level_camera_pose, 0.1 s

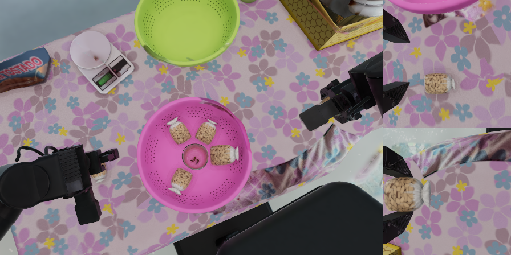R 402 778 204, 22 97 12, -48 0 88, 58. L -262 816 65, -3 97 22, -98 2 -21, 66. Camera 951, 0 98 18, 100 0 0
R600694301522597512452500588058 L435704266497597522402502479066

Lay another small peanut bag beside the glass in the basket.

R600694301522597512452500588043 L425704259493597522405501469066
